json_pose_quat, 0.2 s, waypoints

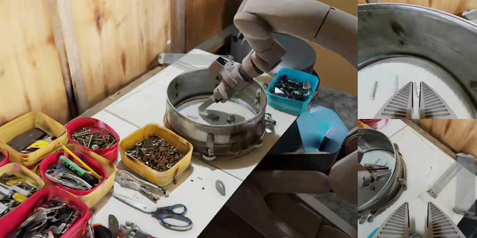R 535 -263 216, 30 26 -92, 64 -77 0, 41. L 571 -33 34, 60 -2 -80, -3 -100 0, 15. Camera 49 1015 881, 40 -68 -61, -86 -51 0
{"right": {"position": [0.535, -0.263, 0.216], "rotation": [0.072, -0.920, -0.333, -0.191], "gripper": 0.041}, "left": {"position": [0.571, -0.033, 0.034], "rotation": [0.004, 0.949, -0.017, 0.316], "gripper": 0.015}}

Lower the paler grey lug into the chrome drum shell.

{"right": {"rotation": [0.071, -0.921, -0.333, -0.191], "gripper": 0.042}, "left": {"position": [0.570, -0.033, 0.033], "gripper": 0.016}}
